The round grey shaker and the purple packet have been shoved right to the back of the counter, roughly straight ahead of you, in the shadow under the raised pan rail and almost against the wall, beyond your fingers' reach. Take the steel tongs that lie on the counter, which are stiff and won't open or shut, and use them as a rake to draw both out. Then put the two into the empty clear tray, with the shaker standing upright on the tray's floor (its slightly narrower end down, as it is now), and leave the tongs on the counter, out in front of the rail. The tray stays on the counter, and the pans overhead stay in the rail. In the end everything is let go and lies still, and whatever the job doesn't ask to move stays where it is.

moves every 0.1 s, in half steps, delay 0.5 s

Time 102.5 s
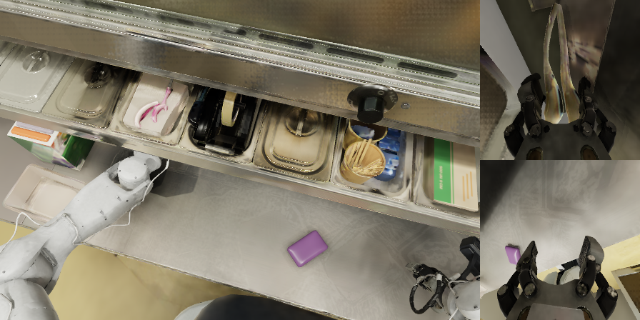C566 R603694262512594531563517424084e602583183 L452703384535520591485598484067e389664263

L512500536501492502490
L510500528501492502490
L511500524
L509500518500496500490
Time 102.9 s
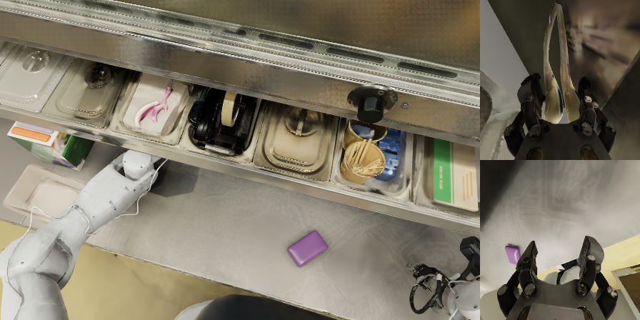C566 R603694262512594531563517424084e602583183 L449703393526520594486598483067e396666267

L504500515
L506498513
L503498512501498502490
L503498512
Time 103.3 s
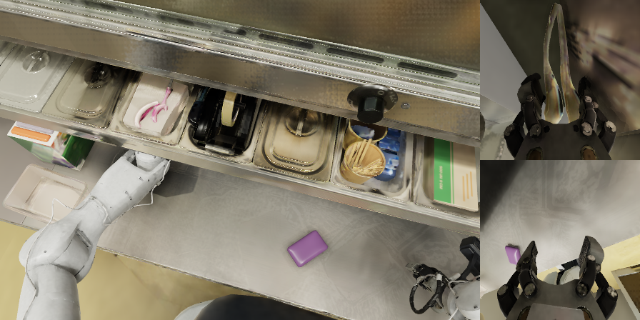C566 R603694262512594531563517424084e602583183 L452704400521520596487598482067e404667271

L504500509501498502490
L504498509
L504498507
L499498504
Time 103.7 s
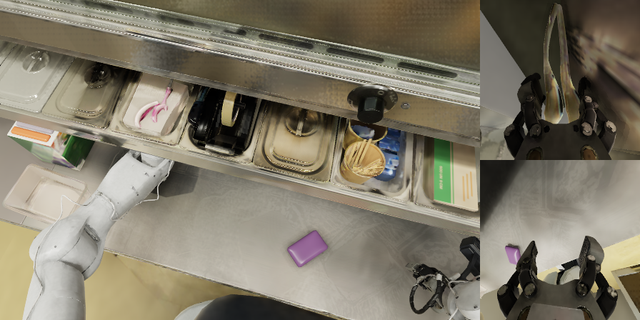C566 R603694262512594531563517424084e602583183 L453704403519520596488598482067e408668273

hold
hold
hold
L512498499500496500490
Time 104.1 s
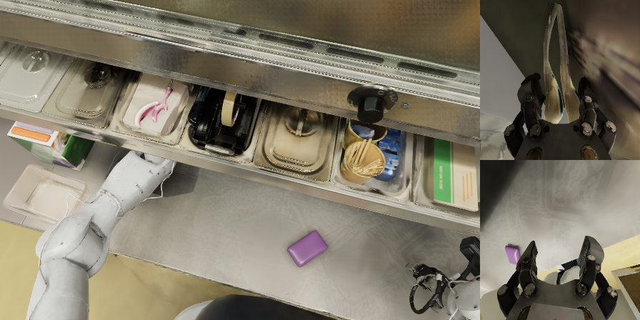C566 R603694262512594531563517424084e602583183 L454704405518521596488598481067e411667275

L525498500500494500490
L548500495500494500490
L555500496500492500490
L556502493
L554500492500498500490
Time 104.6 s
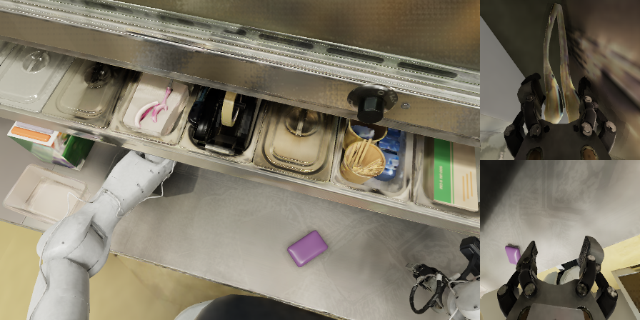C566 R603694262512594531563517424084e602583183 L454704405517520596488598481067e412668275

L547500492
L549502489
L549500489501504502490
L551500491501508502490
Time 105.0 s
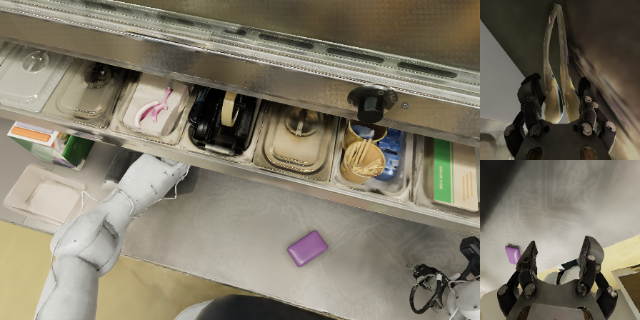C566 R603694262512594531563517424084e602583183 L463704404512520597489598481067e418669276

L556500493500512500490
L559500495500516500490
L556500492500520500490
L552498486500524500490
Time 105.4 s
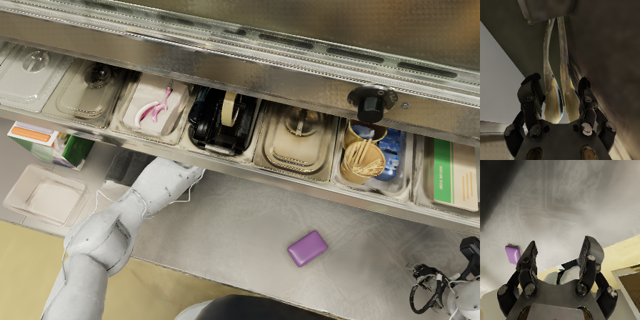C566 R603694262512594531563517424084e602583183 L473704402512520597489598481067e424670277

L546498480501526502490
L541498475501528502490
L539498469500530500490
L536500466500530500490
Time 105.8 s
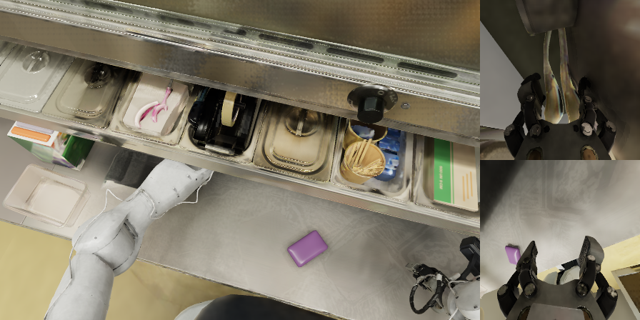C566 R603694262512594531563517424084e602583183 L484704401521520596487598482067e427669277

L535502462500528500490
L533502460501528502490
L532502456501530502490
L528500457500530500490
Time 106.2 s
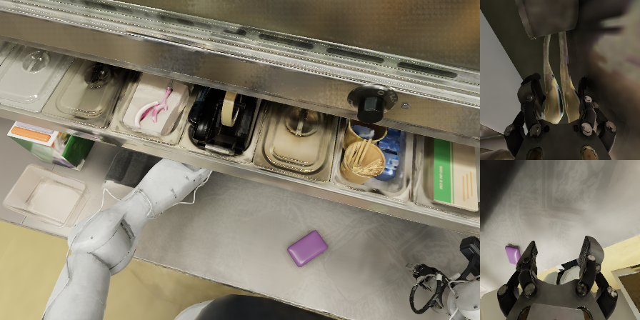C566 R603694262512594531563517424084e602583183 L494704396540520589484598485067e424669278

L525502454500528500490
L525502452500528500490
L524502448500530500490
L519502447500528500490
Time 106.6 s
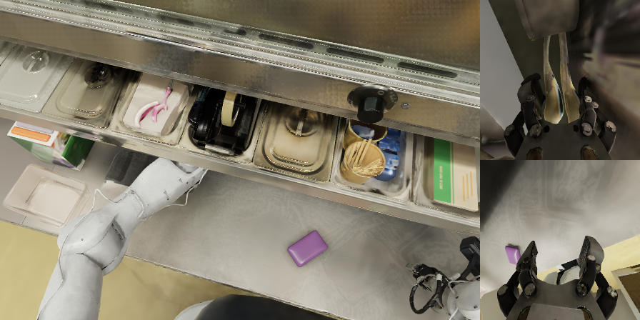C566 R603694262512594531563517424084e602583183 L502704388558520579481597489067e420668277

L513500439500524500490
L512502429500522500490
L508502450500514500490
L506502451500512500490
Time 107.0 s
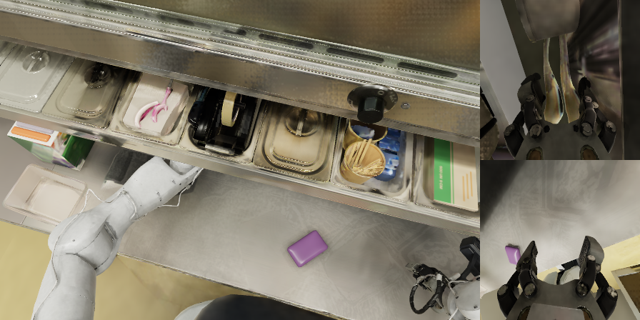C566 R603694262512594531563517424084e602583183 L507704378574520564479598493067e415667276

L504500437500514500490
L505504439500514500490
L502504437500514500490
L498500430500514500490
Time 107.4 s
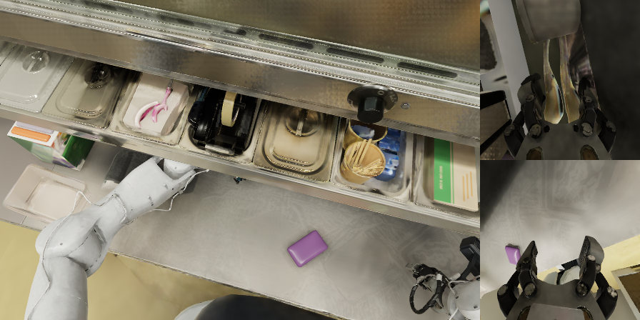C566 R603694262512594531563517424084e602583183 L510704366583520551478598497067e410666275

L500502438498512501490
L498502438498512501490
L496502431500514500490
L494504439500514500490e474504478
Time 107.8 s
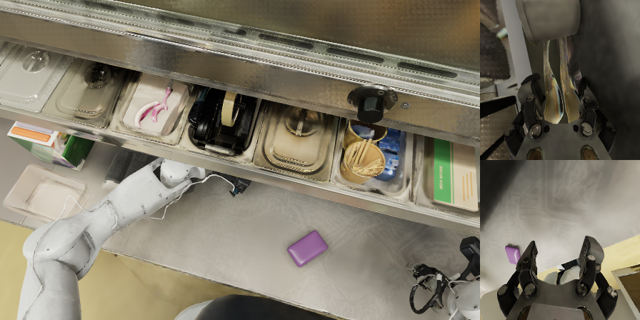C566 R603694262512594531563517424084e602583183 L511704355588520544478598499067e404666272

L494502438500512500490e473502476
L489498435499512498490
L491498442500510500490
L487502443498506501490
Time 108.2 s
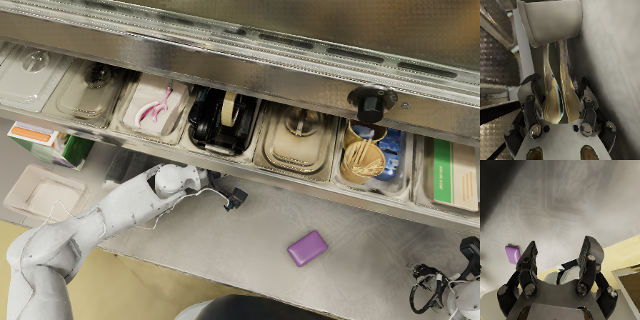C566 R603694262512594531563517424084e602583183 L510704343591520536478598501067e398665269

L486502440498506501490
L487504441
L493502465
L494500470
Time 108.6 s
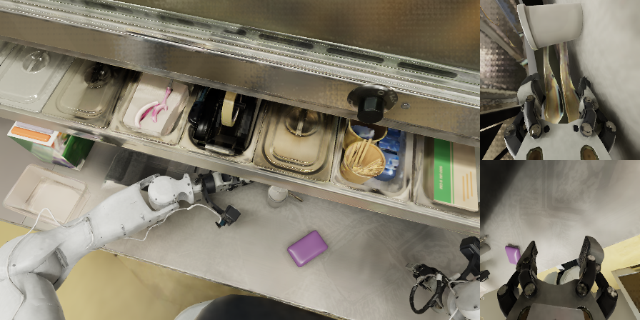C566 R603694262512594531563517424084e602583183 L509704330594520527478598504067e392664265

L492500471
L492502471
L494502477
L497500480
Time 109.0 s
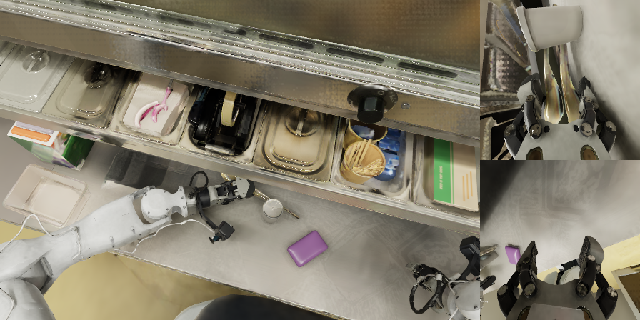C566 R603694262512594531563517424084e602583183 L506704320595520524478597504067e386662261

L497500482
L496500485
L496500486
L496500486
